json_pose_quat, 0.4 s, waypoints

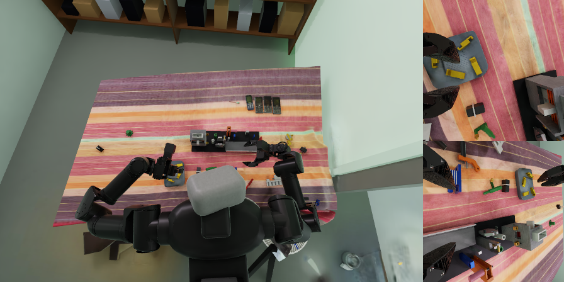R 337 -177 118, 13 71 -69, 98 -18 0, 92. L 274 206 116, 17 -16 -97, -33 -94 10, 41. Camera 66 0 1286, 30 0 -96, -5 -100 -2
{"right": {"position": [0.337, -0.177, 0.118], "rotation": [0.251, -0.707, -0.587, -0.303], "gripper": 0.092}, "left": {"position": [0.274, 0.206, 0.116], "rotation": [0.065, 0.980, -0.162, 0.098], "gripper": 0.041}}

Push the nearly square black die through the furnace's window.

{"left": {"position": [0.237, 0.090, 0.115], "rotation": [0.005, 0.996, -0.062, 0.064], "gripper": 0.042}}
